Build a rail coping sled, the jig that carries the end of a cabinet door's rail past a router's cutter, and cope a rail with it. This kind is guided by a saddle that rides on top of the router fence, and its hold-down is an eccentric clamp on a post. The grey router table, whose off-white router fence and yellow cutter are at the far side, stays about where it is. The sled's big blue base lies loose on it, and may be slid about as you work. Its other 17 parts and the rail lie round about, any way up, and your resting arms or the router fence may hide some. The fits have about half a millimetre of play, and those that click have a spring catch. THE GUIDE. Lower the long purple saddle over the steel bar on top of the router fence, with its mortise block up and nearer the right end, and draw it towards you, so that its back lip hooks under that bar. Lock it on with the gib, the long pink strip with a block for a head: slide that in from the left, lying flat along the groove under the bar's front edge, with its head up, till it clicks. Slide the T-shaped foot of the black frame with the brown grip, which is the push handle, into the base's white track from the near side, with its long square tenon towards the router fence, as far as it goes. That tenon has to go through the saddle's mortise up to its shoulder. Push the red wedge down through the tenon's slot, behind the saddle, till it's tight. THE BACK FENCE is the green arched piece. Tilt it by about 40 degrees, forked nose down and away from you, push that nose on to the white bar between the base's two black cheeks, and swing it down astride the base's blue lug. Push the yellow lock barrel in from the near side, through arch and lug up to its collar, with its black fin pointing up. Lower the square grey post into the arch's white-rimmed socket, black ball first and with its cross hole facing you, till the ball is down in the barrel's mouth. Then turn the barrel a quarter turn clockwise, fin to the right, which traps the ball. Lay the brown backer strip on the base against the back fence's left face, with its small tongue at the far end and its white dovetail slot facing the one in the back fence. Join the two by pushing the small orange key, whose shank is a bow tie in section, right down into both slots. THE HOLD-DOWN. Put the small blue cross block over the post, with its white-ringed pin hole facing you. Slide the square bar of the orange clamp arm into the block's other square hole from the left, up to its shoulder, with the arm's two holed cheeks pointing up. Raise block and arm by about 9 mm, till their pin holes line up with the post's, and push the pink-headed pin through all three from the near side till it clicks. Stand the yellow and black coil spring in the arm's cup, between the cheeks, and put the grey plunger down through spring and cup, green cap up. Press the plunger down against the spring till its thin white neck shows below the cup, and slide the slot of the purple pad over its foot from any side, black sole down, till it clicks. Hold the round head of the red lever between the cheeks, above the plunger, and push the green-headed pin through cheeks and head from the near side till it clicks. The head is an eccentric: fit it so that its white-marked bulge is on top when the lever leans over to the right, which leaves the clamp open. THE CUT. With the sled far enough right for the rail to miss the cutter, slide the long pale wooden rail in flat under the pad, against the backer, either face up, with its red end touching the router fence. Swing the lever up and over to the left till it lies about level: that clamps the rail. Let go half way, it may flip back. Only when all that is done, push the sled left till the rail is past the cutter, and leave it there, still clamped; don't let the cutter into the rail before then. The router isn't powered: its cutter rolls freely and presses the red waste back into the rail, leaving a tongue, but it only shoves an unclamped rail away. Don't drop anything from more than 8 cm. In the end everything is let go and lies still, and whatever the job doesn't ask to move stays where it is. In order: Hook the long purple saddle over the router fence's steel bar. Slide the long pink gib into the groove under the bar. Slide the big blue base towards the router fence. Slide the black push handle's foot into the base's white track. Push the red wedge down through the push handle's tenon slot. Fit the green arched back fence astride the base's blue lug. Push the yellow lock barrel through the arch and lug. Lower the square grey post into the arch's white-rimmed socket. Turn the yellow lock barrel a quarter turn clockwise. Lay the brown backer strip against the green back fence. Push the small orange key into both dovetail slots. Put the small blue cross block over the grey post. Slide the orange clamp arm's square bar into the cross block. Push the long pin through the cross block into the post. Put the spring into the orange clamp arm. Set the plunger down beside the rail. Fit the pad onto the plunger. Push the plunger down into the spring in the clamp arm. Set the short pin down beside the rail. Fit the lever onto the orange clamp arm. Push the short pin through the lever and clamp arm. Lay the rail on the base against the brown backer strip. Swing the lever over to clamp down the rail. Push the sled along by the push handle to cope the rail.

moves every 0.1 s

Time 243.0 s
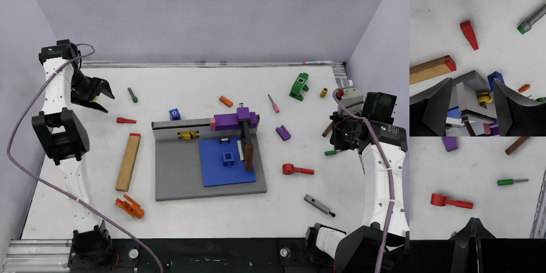C558 R592692363492578563599498515000 L416713410518597514535481592052

R493499505502494504500 L505524498484483498500
R493499505501494504500 L504522497485485498500
R493499505501494504500 L504515495488489499500
R494500505502494504500 L504514492488490499500
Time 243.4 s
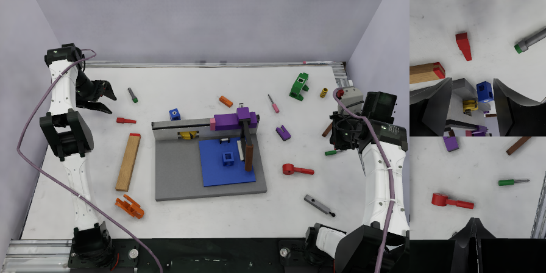C558 R591691363491578562599499515000 L416720413519598508520488597052

R494500504502494504500 L504512490489491500500
R494500504502494503500 L504510492490492500500
R494500504502495503500 L504512491490494500500
R494500504502495503500 L504513491491495500500
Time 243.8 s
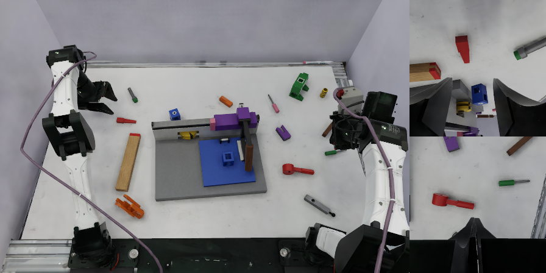C558 R591691363491577563599499516000 L416723414519598506513491599052

R494500504502495503500 L504513489491496500500
R494500504502495503500 L504511489492497500500
R494500504502495503500 L504509491494498501500
R494500504502495503500 L503506492495499501500
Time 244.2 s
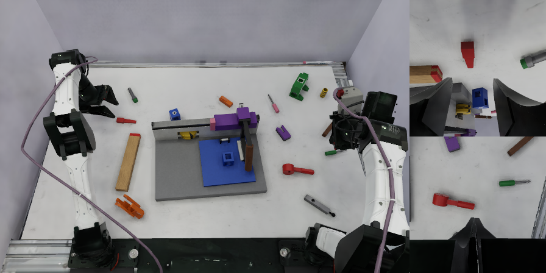C558 R591691363490577563599499516000 L417727412521598501511497599052

R495500504501495503500 L503505493496499501500
R496501503501496502500 L502498495
R498501503 L502497495
R499500502 L502494495
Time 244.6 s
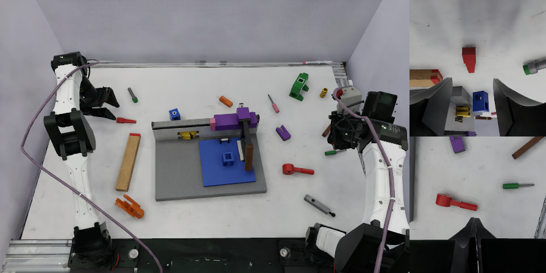C558 R590691363487577563598501519000 L417729412521598500510498599052

R500500502 L502494495
L502494495
L502494495
R500500502 L502494495
L502494495
R500500502 L502494494
L502494494
R500500502 L502494494
L502493494
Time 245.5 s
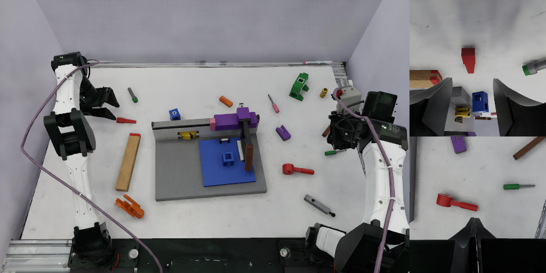C558 R590691364486577563598501520000 L417729412521598500510498599052

L502493494
L502493494
L502493495
L501493495
L501492496
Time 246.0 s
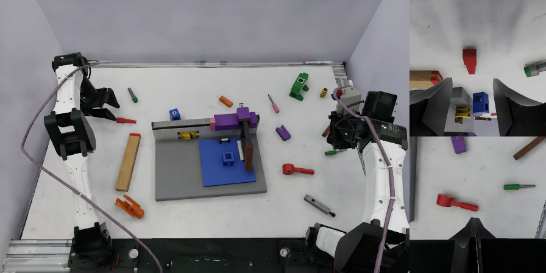C558 R590691364486577563598502520000 L417729412521598499510499599052

L501491496
L501491497
L501491497
L501491497
L501491497
L501491497
L501491497
L501491497
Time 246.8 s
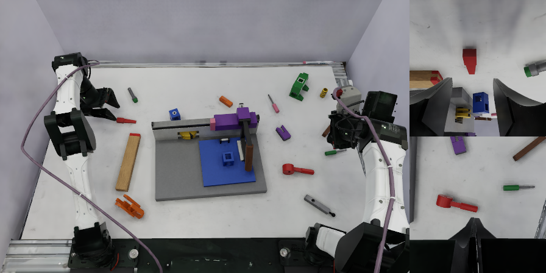C558 R590691364486576563598501520000 L417729412521598499510499599052

L502496497500500502488
L503501497500500502488
L504507496499500502491
L503506499
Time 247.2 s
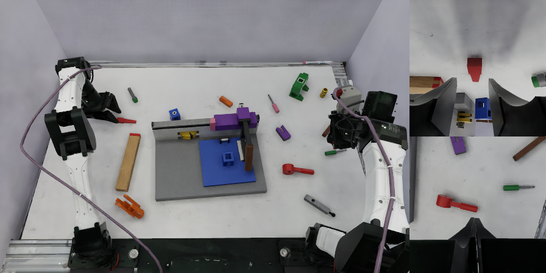C558 R590691364486576563598501520000 L418734410521598495511503599040

L502498502503500502500
L501496502503499502500
L501494503504499502500
L501494502503499502500
